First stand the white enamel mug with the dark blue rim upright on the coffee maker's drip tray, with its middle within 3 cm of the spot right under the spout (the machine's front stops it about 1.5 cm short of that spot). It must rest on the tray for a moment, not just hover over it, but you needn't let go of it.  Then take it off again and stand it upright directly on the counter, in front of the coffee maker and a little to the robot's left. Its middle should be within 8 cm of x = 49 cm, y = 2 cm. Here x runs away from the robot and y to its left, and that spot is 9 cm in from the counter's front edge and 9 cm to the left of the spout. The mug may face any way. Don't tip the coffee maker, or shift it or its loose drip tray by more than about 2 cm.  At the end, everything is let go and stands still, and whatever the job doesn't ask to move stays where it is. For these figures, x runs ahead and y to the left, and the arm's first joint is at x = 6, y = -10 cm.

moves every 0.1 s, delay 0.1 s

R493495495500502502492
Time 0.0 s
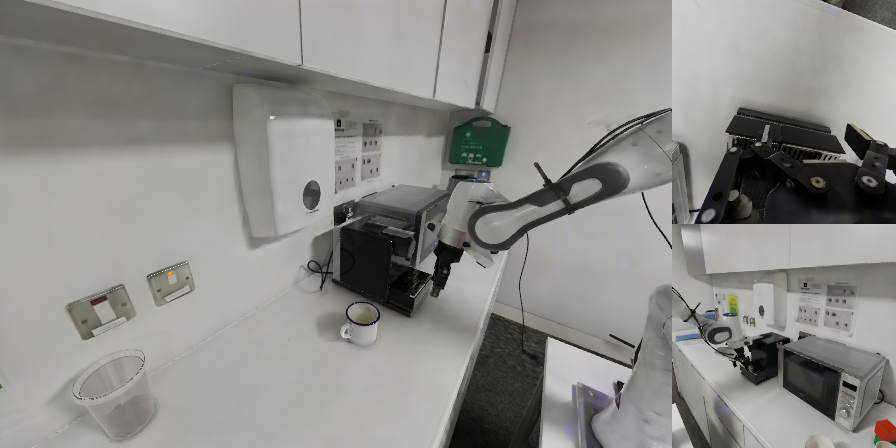C521 R575622409483598503462496408088e669510337

R486491490501504503492
R471484482502508507479
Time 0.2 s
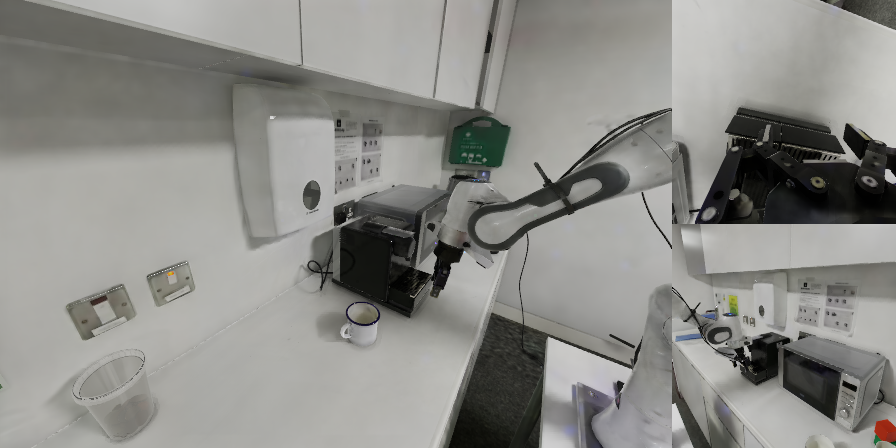C521 R574621408482598503461496408080e669510336

R458479477504512511485
R451477475505515514474
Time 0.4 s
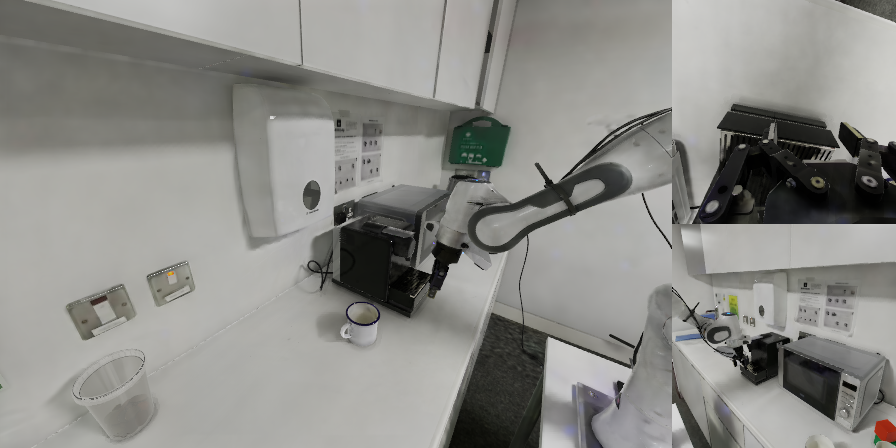C521 R569619405479598506457496410066e669510336

R450479475505517516485
R453483478504519517474
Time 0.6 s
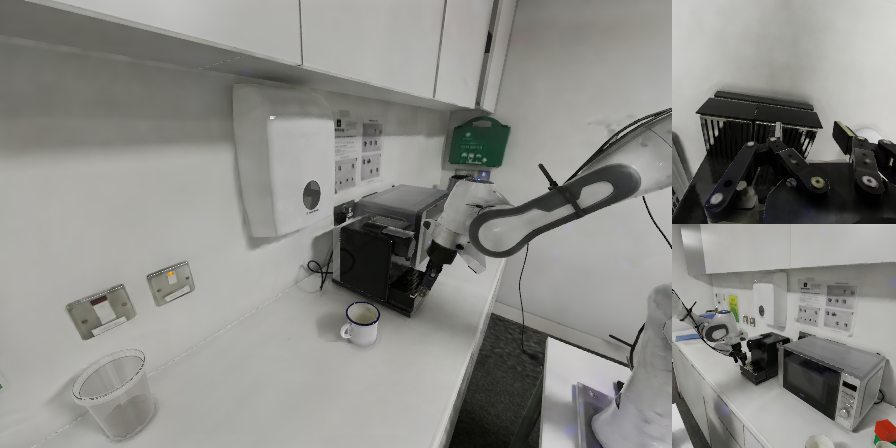C521 R560616402473596511451496413056e668510335

R456486481504519517483
R456489483504519517488
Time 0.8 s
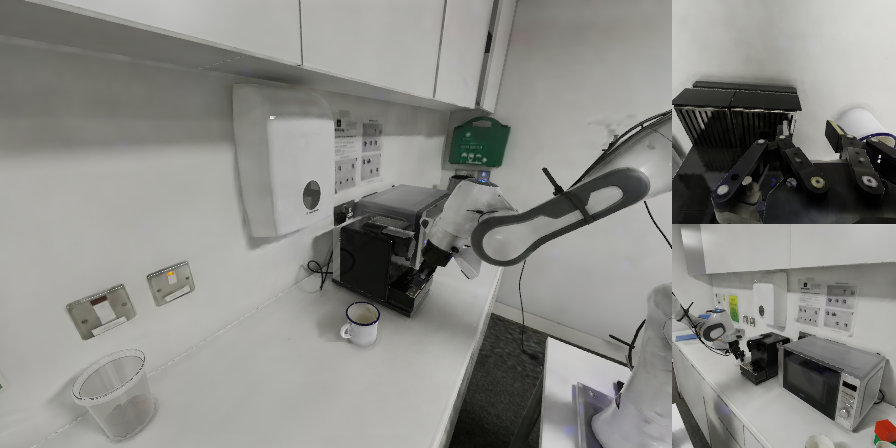C521 R553614398465593515443492418039e667510334

R454492486505519516500
R451494489505518515500
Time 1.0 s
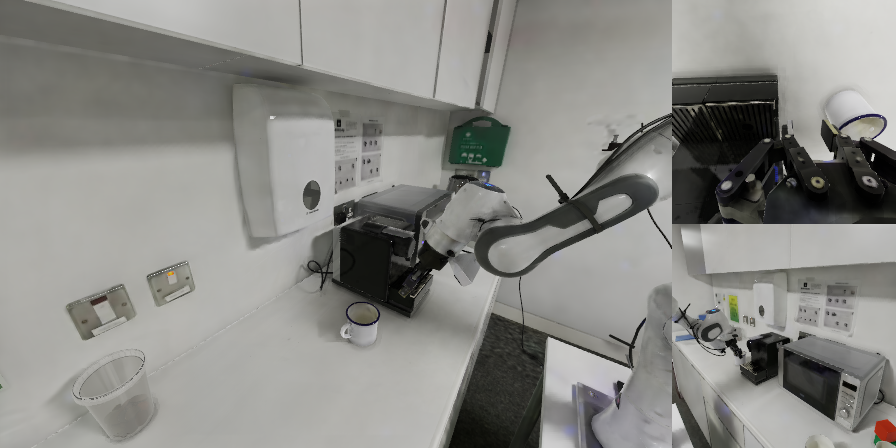C521 R546612395459589521437489423036e666510333

R448496490505517514500
R452497493503514511500
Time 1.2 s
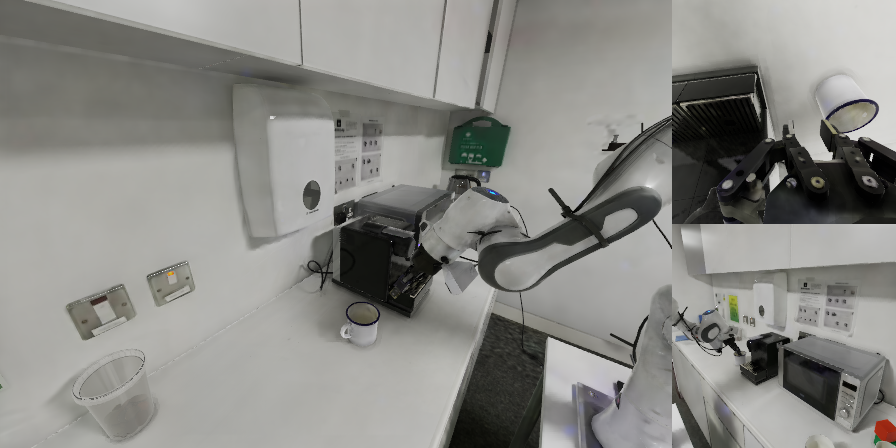C521 R539611392455585528431487429036e662511332

R457496496502511509500
R469496501500507506500
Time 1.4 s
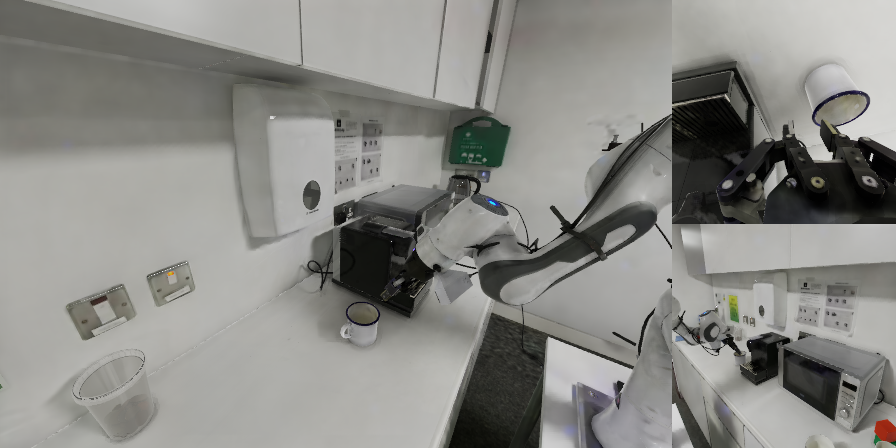C521 R533611390454583532428485433036e658511333

R480496505500504505500
R488496506500502503500
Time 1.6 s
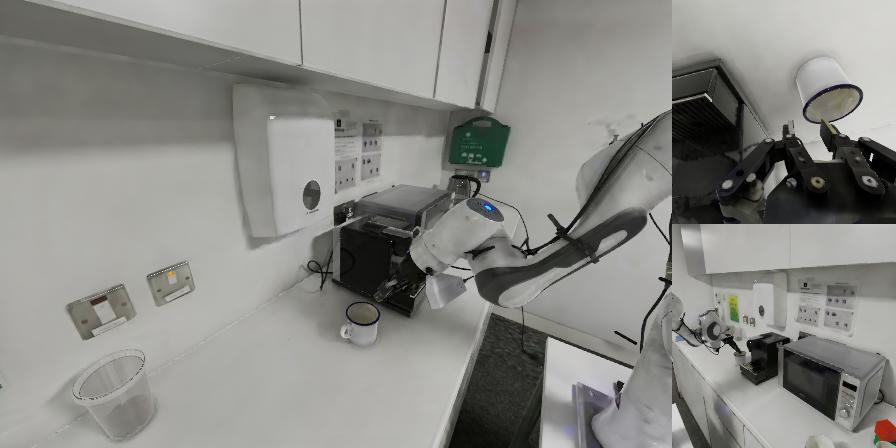C521 R530611390453582533426483435036e656511335

R493497505
R494497504
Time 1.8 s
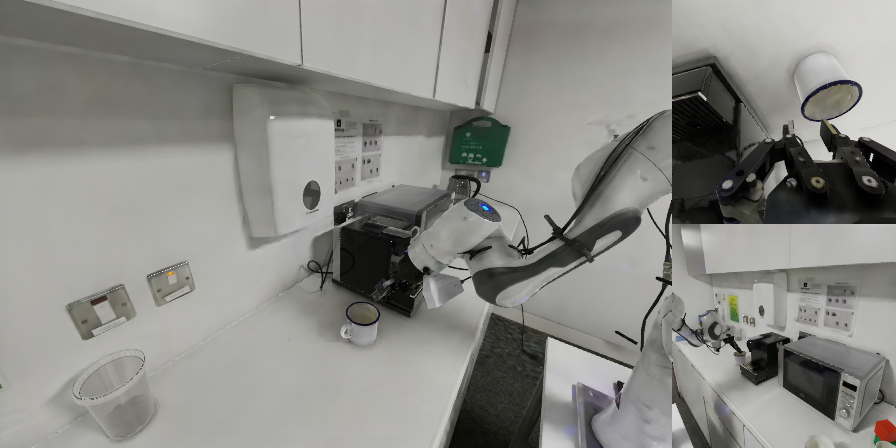C521 R530611390452581533426483435036e656511335

R494497503
R495497503
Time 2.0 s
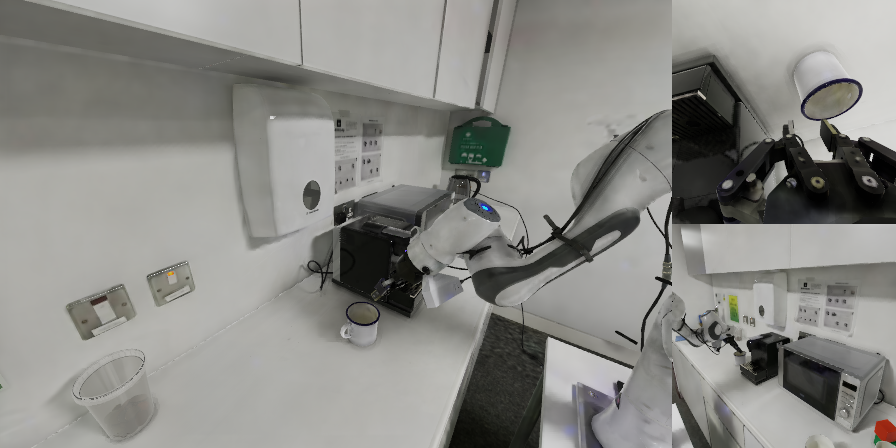C521 R529611390452581534426483435036e656511335

R497499502
hold
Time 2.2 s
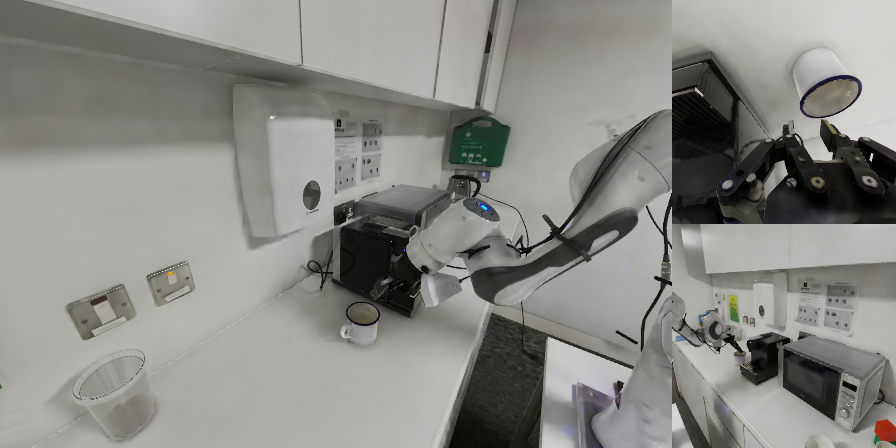C521 R528610391452581534426482435036e655511336

hold
hold
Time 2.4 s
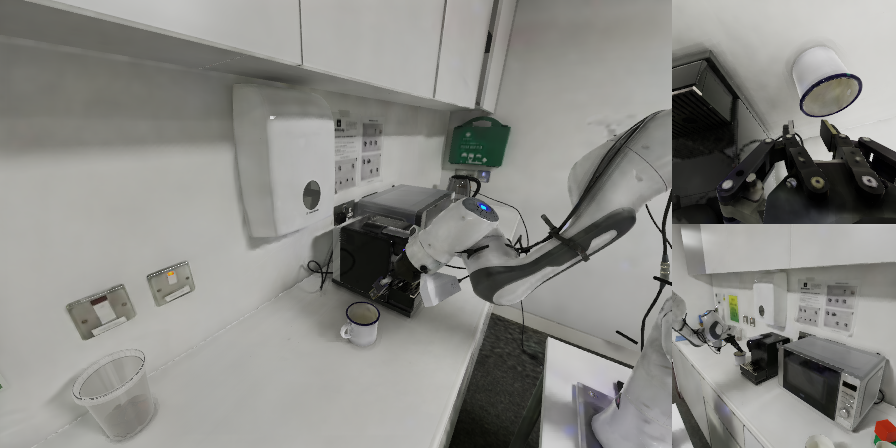C521 R528610391451581534426482435036e655511336

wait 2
R499509501
R496519501
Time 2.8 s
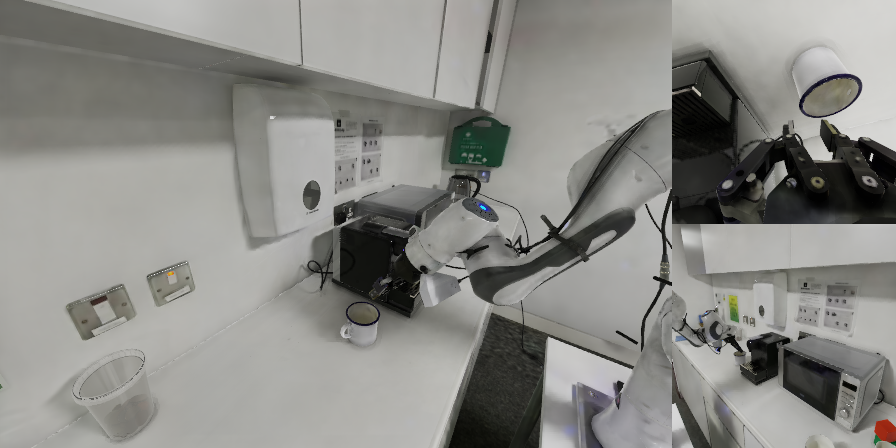C521 R528611391451581534426483435036e655512336

R494528502
R492533503
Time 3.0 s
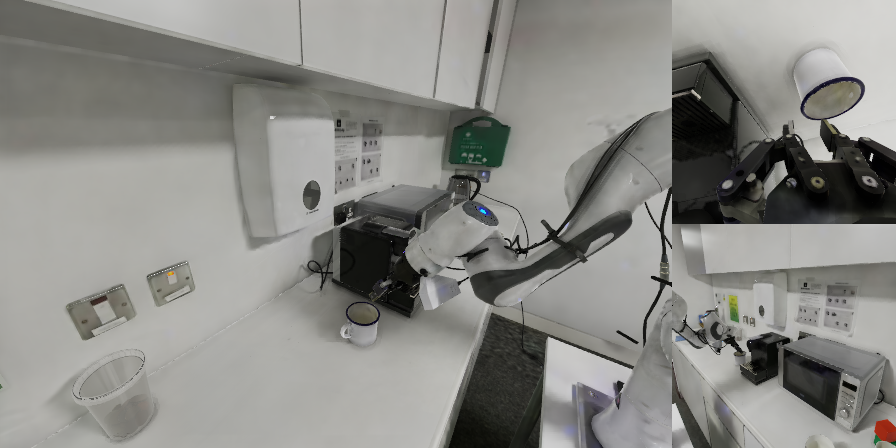C521 R528614391452580535426484435036e653512338

R490531505
R489527505
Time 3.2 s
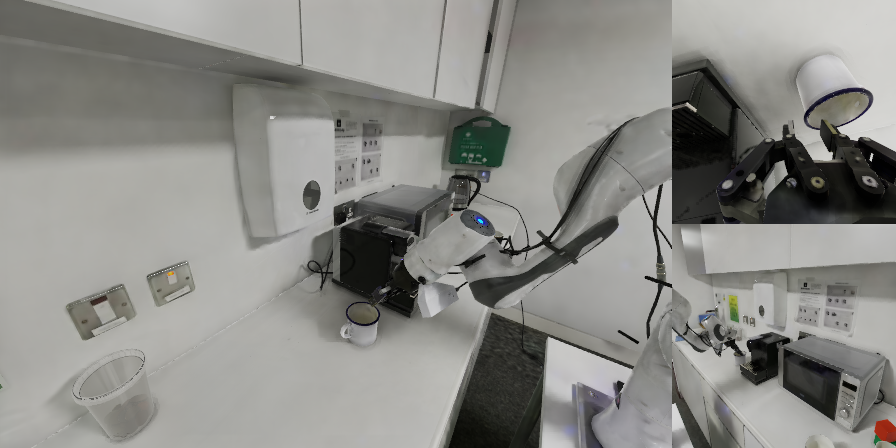C521 R528619391452581535426484435036e651513342

R489521504
R490516504
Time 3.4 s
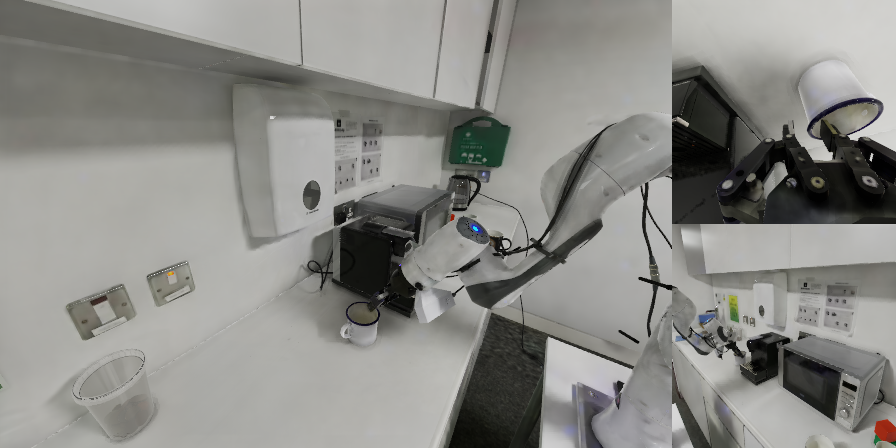C521 R526623392452581534426483435036e648514346

R493510504499500501464
R496505504499500500464
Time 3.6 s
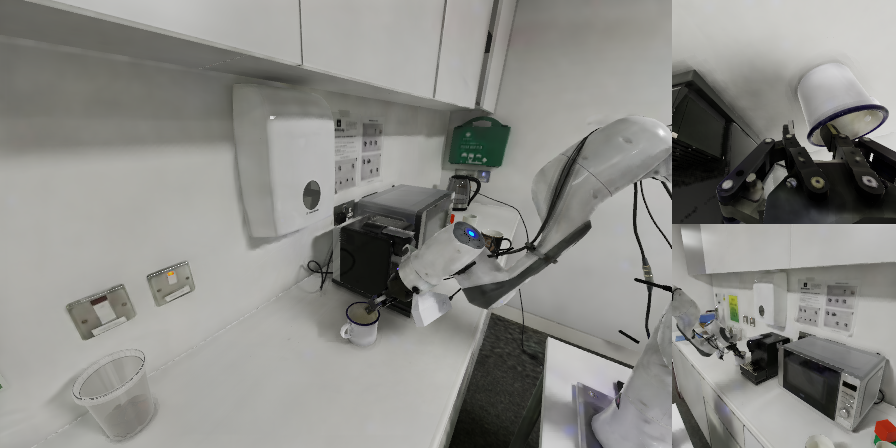C521 R525625392452581534426482435033e647515348

R498501503500500500468
R499500502500500500478
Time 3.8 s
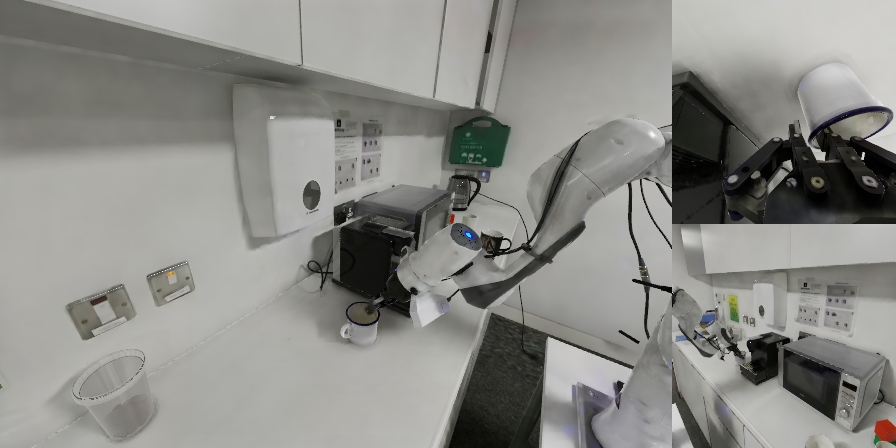C521 R525626393451581533426482435012e646515349

R500499501500500500488
R500500501500500500490
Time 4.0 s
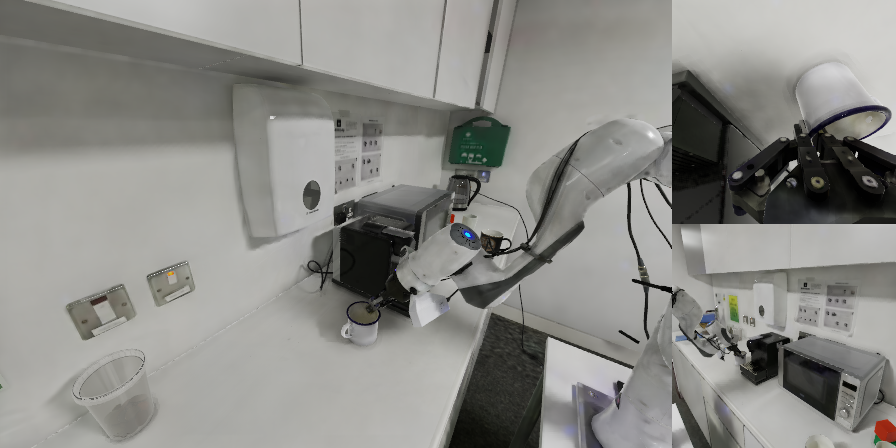C521 R524625393451581533426482435010e646515350

R500500501500500500490
R500500500500500500490
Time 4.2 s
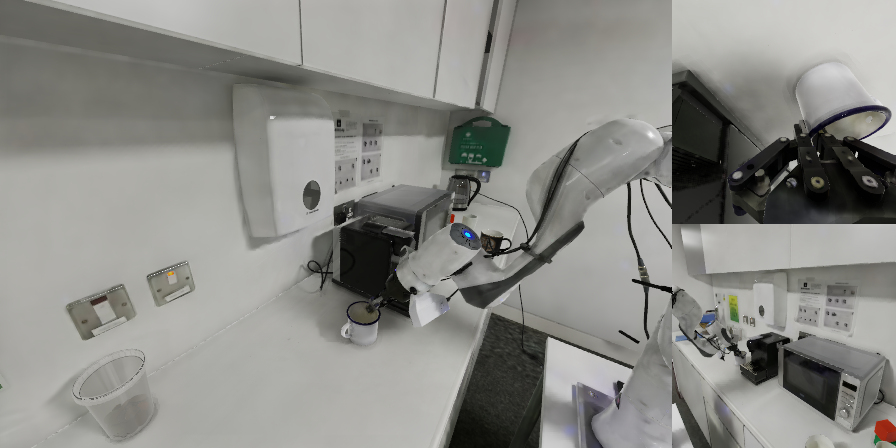C521 R525625393451581533426482436010e646515350

hold
hold
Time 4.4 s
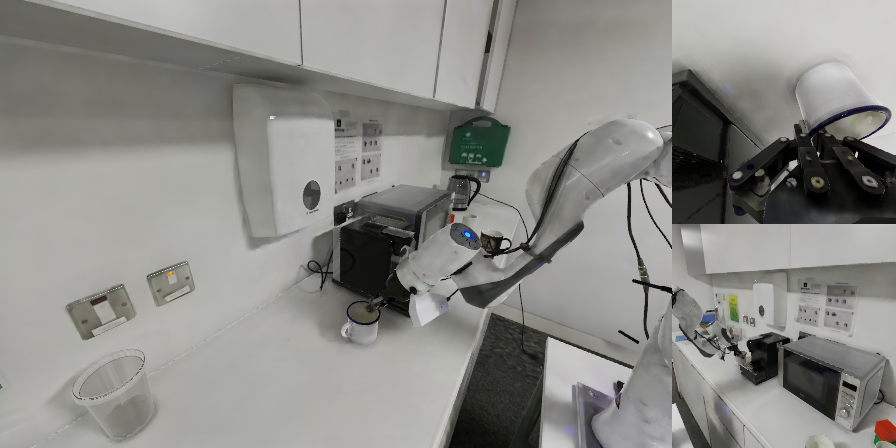C521 R525625393451581533426482436010e646515350

hold
hold
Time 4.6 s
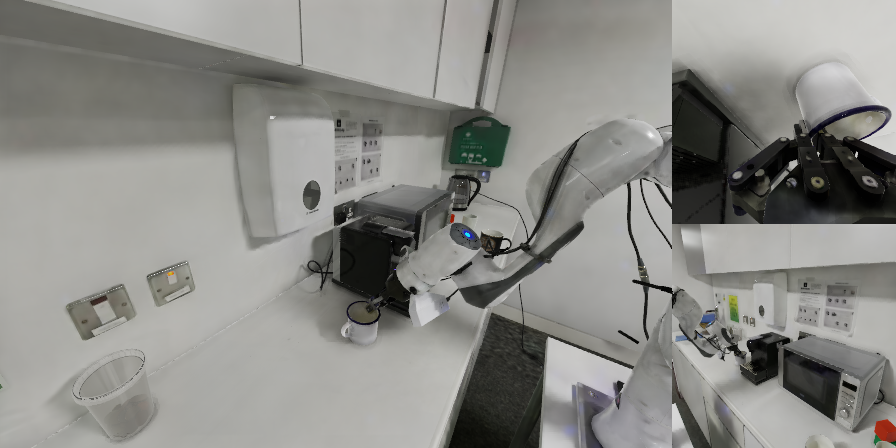C521 R525625393451581533426482435010e646515350

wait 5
R504489501
R507478501
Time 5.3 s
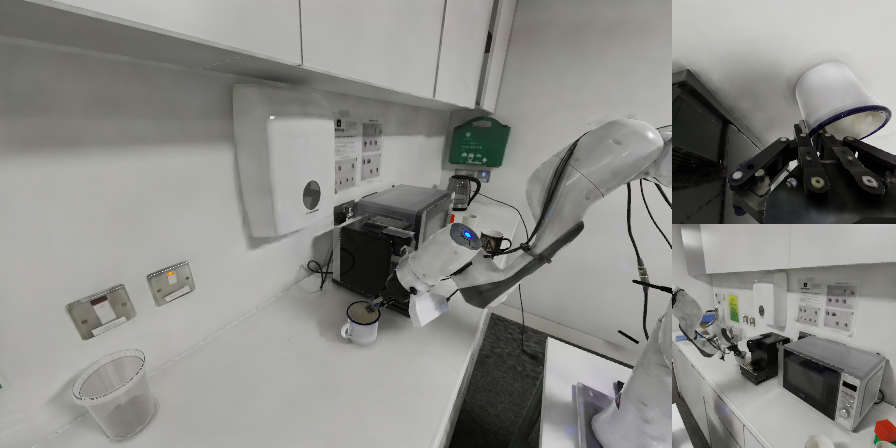C521 R524625393451581533426482435010e646515349

R520465503
R525465502
